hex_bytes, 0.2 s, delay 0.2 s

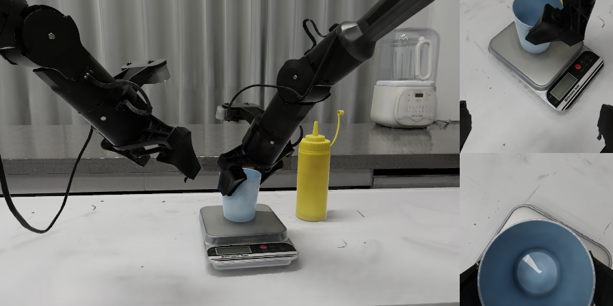R 20 188 618, -39 82 42, 73 0 68, 73. L -91 121 491, 46 71 53, 76 0 -65, 98. Camera 291, 0 21 98, 100 0 0

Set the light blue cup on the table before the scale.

850808796800807800543800800800800800800000
